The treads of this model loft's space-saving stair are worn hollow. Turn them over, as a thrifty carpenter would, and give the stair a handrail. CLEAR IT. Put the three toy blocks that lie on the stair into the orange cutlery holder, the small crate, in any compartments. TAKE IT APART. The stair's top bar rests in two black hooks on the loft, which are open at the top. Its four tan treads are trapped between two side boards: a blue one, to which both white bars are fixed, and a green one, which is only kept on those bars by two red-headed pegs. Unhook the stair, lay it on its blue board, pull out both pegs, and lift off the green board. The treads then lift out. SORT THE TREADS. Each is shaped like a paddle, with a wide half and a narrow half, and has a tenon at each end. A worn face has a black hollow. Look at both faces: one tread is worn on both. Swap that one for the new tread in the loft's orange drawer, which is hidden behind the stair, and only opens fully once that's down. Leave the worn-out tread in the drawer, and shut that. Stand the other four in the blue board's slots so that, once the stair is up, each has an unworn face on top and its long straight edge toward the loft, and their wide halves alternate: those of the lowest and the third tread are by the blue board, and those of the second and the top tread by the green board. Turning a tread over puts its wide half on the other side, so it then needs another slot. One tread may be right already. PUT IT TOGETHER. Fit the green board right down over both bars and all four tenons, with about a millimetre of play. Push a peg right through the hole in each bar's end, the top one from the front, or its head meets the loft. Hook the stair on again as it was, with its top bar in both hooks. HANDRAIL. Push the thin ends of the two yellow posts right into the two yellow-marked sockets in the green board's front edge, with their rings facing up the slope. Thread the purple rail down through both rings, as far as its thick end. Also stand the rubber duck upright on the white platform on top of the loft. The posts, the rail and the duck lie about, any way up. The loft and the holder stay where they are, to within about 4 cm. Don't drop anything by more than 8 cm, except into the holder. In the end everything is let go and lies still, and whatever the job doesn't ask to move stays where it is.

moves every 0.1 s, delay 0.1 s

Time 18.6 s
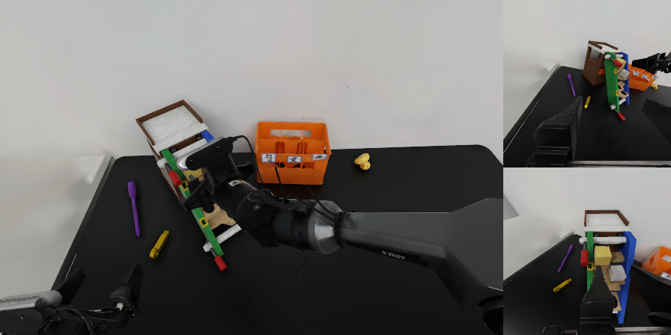C549 R470603337446544572580501560045 L437608290505533594599483501100

R494497504
R496497503
R498497501
R499497500
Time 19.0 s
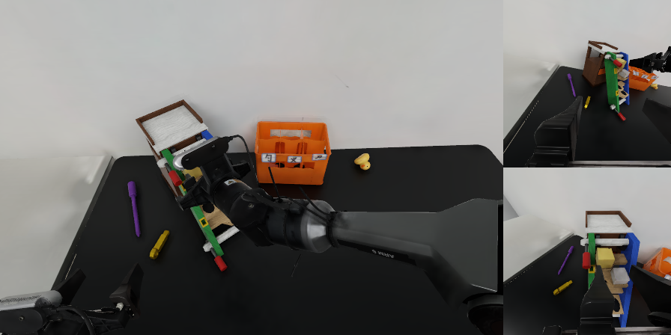C549 R468603338446543572580501560045 L437608290505533594599483501100

R499496500
R499497500
R499496500
R499496500
R499496500
R499496500
R499496500
R499497500
R499496501
R499497500
R499497500
R500498500
R499498500
R499498502
R499499504501500501500
R498499506502499501500
R496500507
